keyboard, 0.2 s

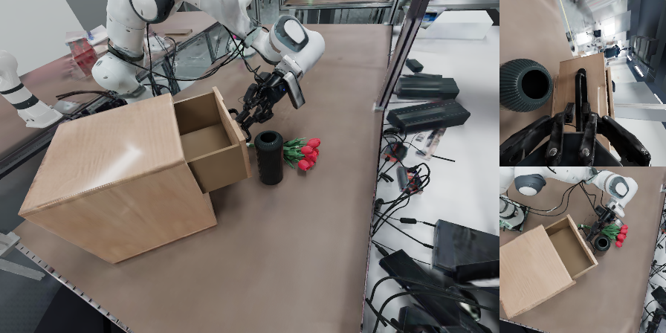R -70 399 543, -72 34 -61, -34 -93 -12, 15. Camera 652, -9 74 66, 99 12 0

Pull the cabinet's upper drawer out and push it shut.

> a40 f1 s14 x15
